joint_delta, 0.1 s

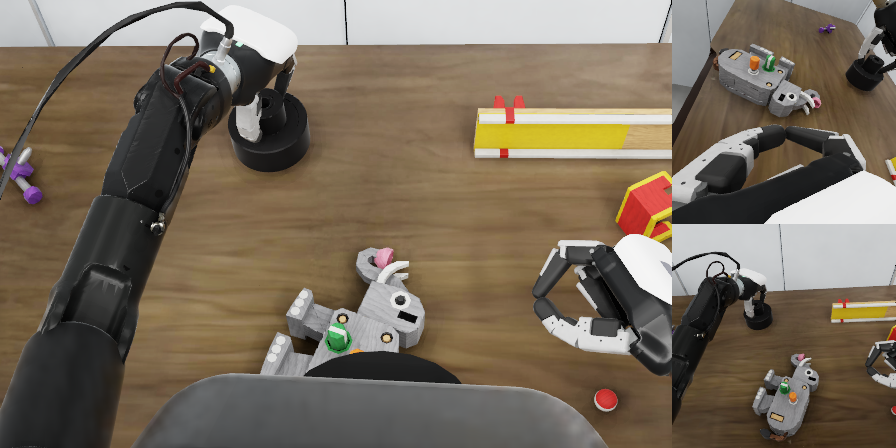R joints -40 -62 90 -33 26 12 -54, 365 -145 118, 16 88 -46, 96 -4 27, 0, tips -5 135 174, -4 152 172, -14 122 115, -33 124 111, -52 127 109. L joints -47 10 -13 45 71 -10 -36, 639 123 65, 1 -1 -100, 90 -43 1, 44, tips 10 109 183, 8 173 178, 17 123 114, 36 124 110, 55 127 108. Camera -5 -6 864, 52 5 -85, 0 -100 -6

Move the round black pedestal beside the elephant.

Rt500499500i500500500 L506499497507499493510480t500499500i500500500m500500500r500500500
